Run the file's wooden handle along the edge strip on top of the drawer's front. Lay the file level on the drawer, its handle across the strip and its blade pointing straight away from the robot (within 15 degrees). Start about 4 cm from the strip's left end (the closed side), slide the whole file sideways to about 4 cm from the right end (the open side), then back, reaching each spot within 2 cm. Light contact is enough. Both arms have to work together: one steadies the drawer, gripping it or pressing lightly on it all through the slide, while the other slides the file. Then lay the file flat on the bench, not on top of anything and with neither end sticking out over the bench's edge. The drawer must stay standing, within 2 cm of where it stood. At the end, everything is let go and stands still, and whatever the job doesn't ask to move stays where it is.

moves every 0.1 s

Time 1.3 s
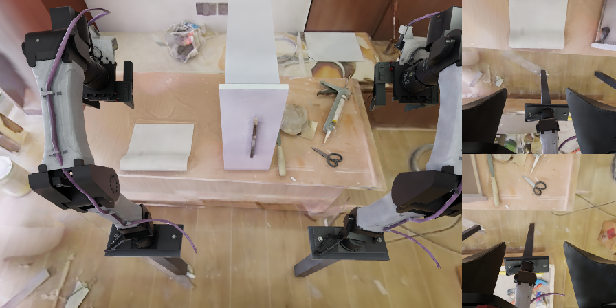C559 R601634368503588548600498496087 L421635372499588547600501500087

R497505503501500500465 L503502501501502499465
R495510505502500500465 L506505501502505498465
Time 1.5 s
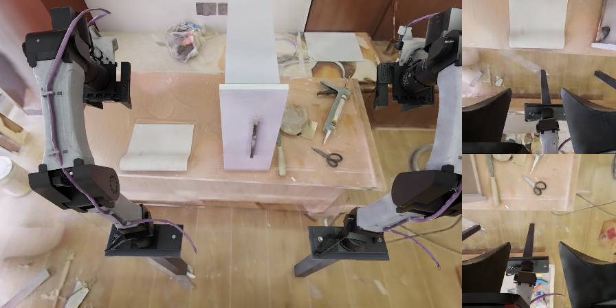C559 R601635368503588547600498496072 L421635372499588547600501500073

R487523512506500500480 L516511503504511496479
R479530515510500500500 L526512503507518493500
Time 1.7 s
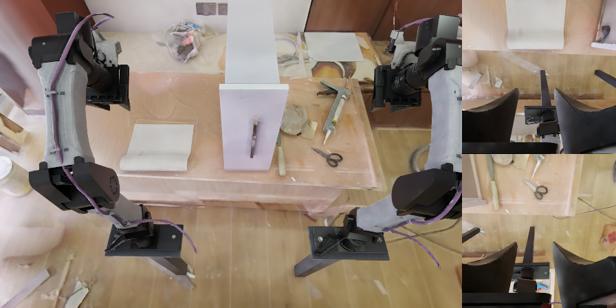C559 R599641373502586550600498498052 L422639373502588547600499497053

R472540516512501501500 L537514502511525490500
R469547519513502501500 L546516503513531488500
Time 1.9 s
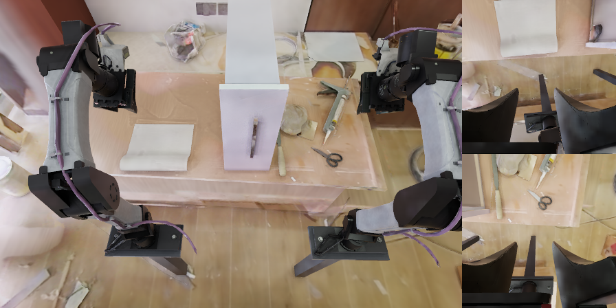C559 R594649377501582557600498500052 L427643375511585551599496486053

R468553520512503502500 L551519502513534486500
R469556521512504502500 L553520502513536485500
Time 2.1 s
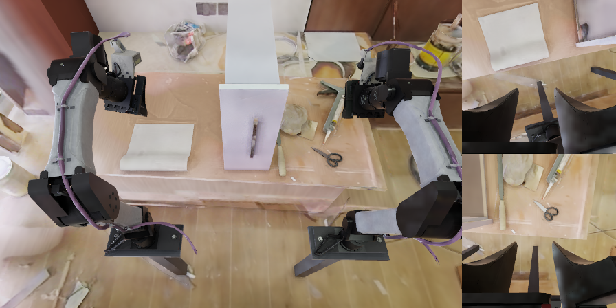C559 R588659383500577564600499501052 L433648376524581553595491470053

R470556521512504502500 L554520502513537485500
R471555521512504501500 L554519502514537485500
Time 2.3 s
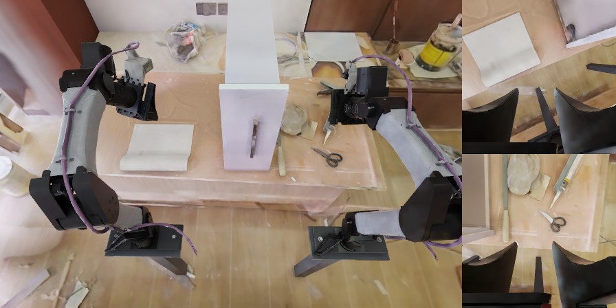C559 R582669387499571570600500502052 L440654378538576552588487454053

R472555522512504501500 L554517501515537485500
R472559524511505501500 L554517500515537484500
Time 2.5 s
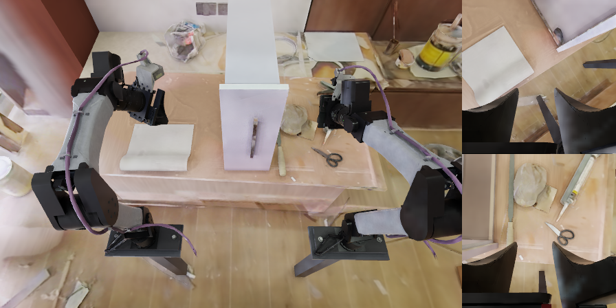C559 R576678393498563578600501502052 L447658380551570549578485439053

R473566522508505500500 L554516499515537484500
R473567521508504500500 L553518499514537484500
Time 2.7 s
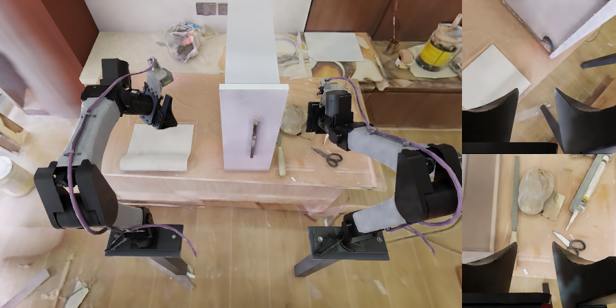C559 R570689398498557582600502502052 L454662381564563545566486426053

R475565522509504500500 L552522500512537484500
R475565523509504500500 L551523500512537484500
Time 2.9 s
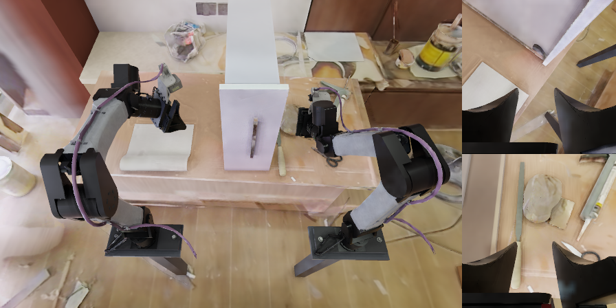C559 R566696402497552586600502502052 L460666382572558538555486418053

R475566523509504499500 L551522500513537483500
R474566523509504499500 L550520499514537483500
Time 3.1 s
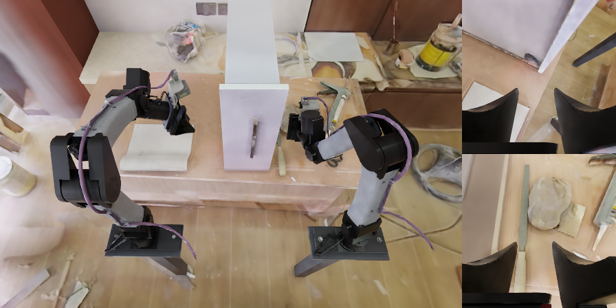C559 R560710407497544590600502502052 L469673383583550524534487407053

R477559521508504499500 L545516499513534484500
R478547525509503500500 L541511501514530484500
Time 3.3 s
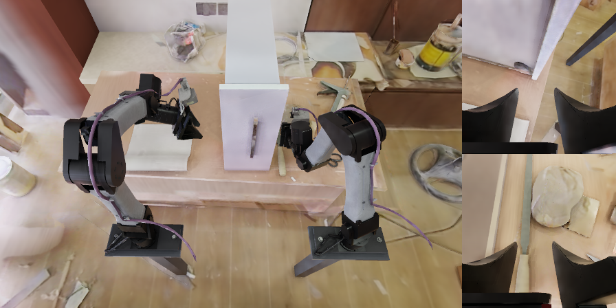C559 R556722409498542591600501502052 L475679382589545510518486403053

R484526524509503501500 L532498505515523486500
R488515519507503500500 L524490507515517487500
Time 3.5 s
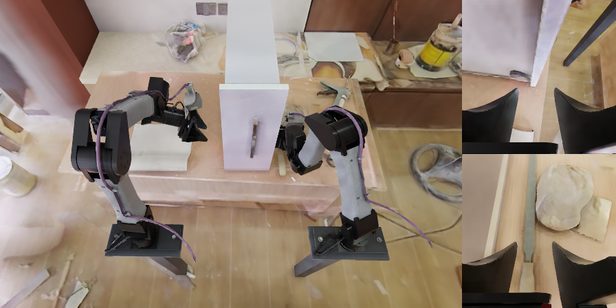C559 R554727412498539592600502502052 L478682382591542503509488401053

R493503513506503500500 L516485506512511490500
R495497511505502501500 L511484505509507492500
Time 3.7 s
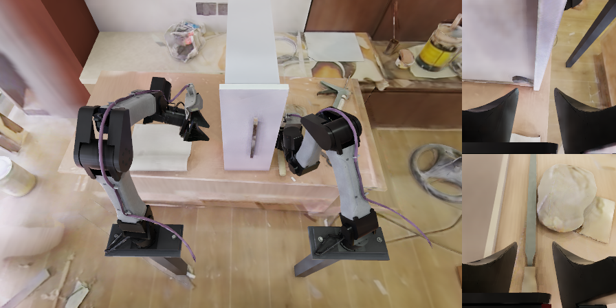C559 R552729413499537593600501501052 L480682382592538500503495400053

R498495508503502501500 L509485504506505494500
R498495508503501501500 L508486504504504494500
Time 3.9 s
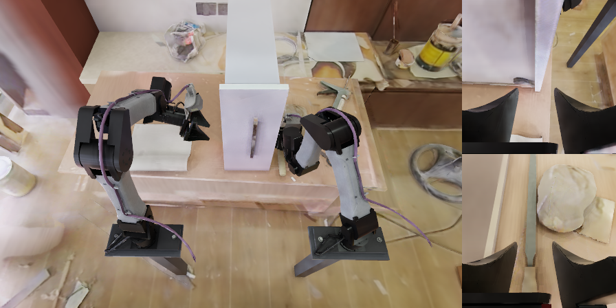C559 R553729413499537593600501500052 L480681382593538500501496400053

R498495508503501501500 L508487504504503495500
R497495508503501501500 L507488504503503495500
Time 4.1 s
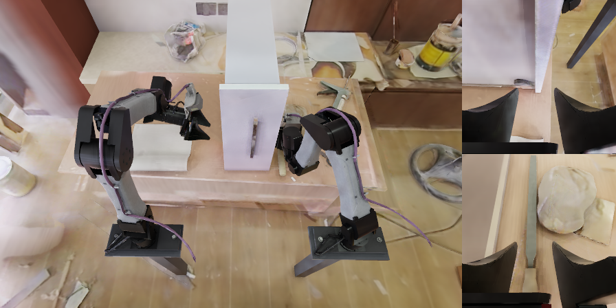C559 R552729414499536593600502500052 L481680383593536499500497400053

R498496506 L506490502502502496500
R499498503 L504493502502501497500
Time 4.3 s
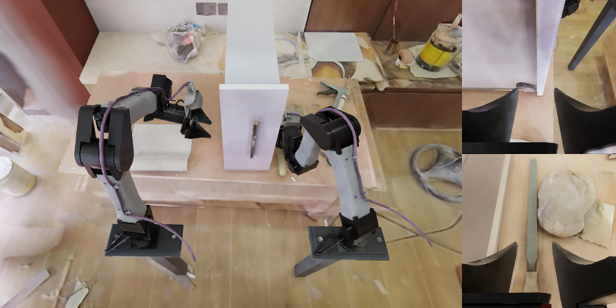C559 R552728415500534594600502500052 L482679383594534499499499400053

L502497500
hold
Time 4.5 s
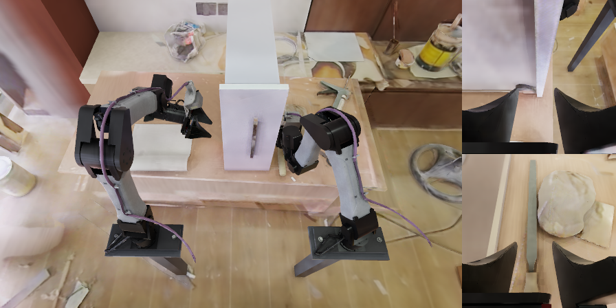C559 R552728415500534594600502499052 L482678383594533498499498400053

hold
hold
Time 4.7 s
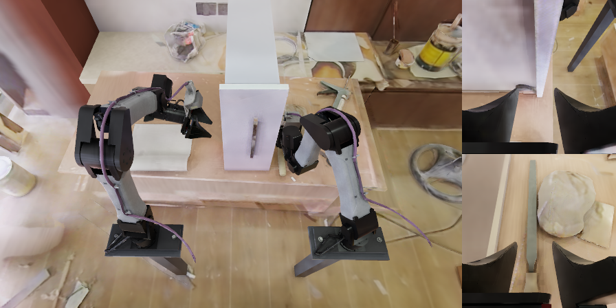C559 R552728415500534594600502499052 L482678383594533498499499400053

hold
hold
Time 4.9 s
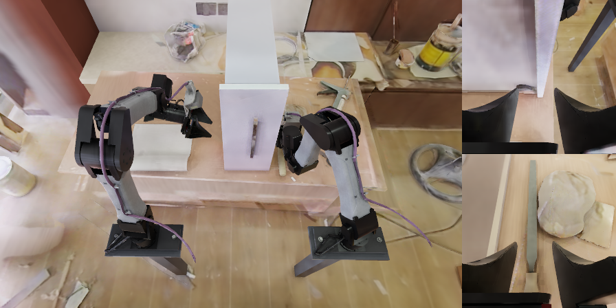C559 R552728415500534594600502499052 L482678383594533498499499400053

hold
hold
R499505501500500500490 L504502498
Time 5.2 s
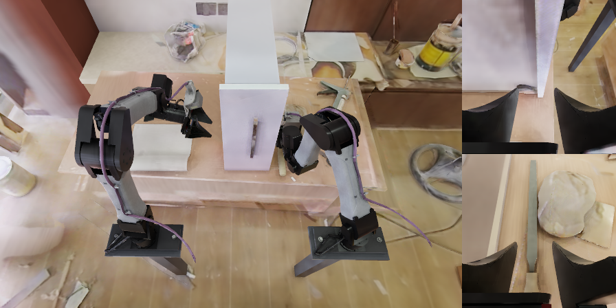C559 R552728415500534594600502500050 L483678384594533499499500400053

R498510502500500500490 L507503497
R496520502499499500494 L515508491
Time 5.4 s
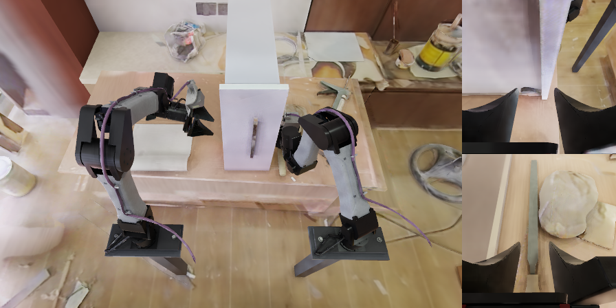C559 R551729416500533594600502500043 L484677385595533499498503400053

R495526503 L521512485495499501500
R496525503 L520512482493499502500
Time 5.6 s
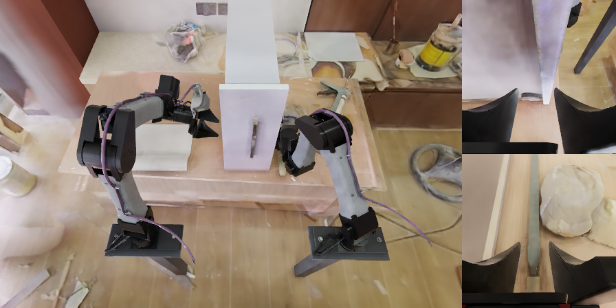C559 R551733416499534594600502500043 L488679385595531499497506400053

R497520502 L515509484492498503500
R498514502 L509507489494497503500
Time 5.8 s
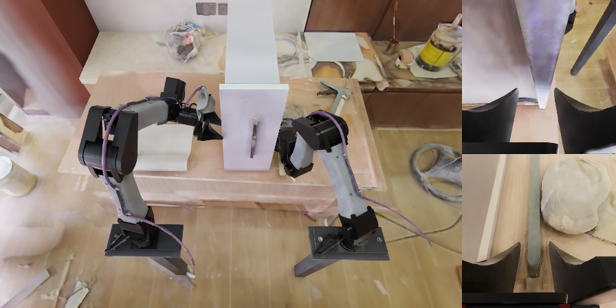C559 R550738417499534594600502500043 L493681383595531497496503400053

R498511502 L507506492495497503500
R499508501 L502505492496497503500
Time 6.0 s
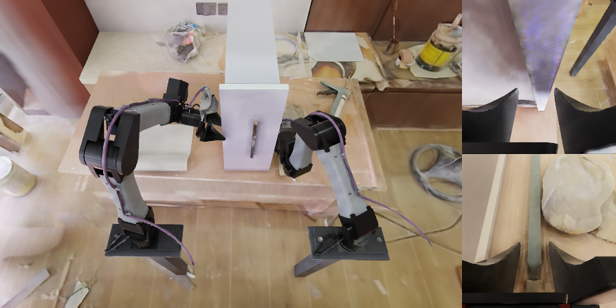C559 R550739417499534594600502500043 L494681382595532497496502400053

R499504500 L498503494497497502500
L496503494498497502500
